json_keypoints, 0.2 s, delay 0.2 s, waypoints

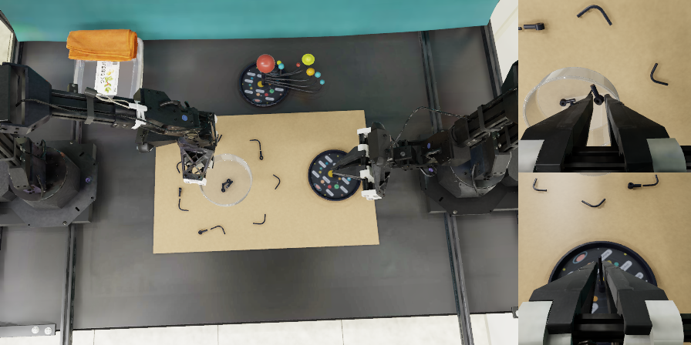R 6 -178 53, 2 86 -51, 100 -3 -1, 1. L 36 118 65, -1 1 -100, 99 -17 -1, 9. Camera -303 -6 1066, 29 0 -96, -3 -100 -1
{"right": {"points": [4.2, -281.2, 114.2, -4.0, -177.6, 53.4, 16.7, -178.1, 53.2]}, "left": {"points": [36.3, 117.8, 185.4, 49.8, 116.0, 65.3, 21.5, 121.0, 65.5]}}

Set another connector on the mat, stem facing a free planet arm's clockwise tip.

{"right": {"points": [4.3, -281.6, 114.8, -3.6, -178.0, 53.9, 16.4, -178.5, 53.7]}, "left": {"points": [62.2, 148.7, 160.8, 72.5, 148.0, 40.8, 50.6, 149.3, 40.9]}}
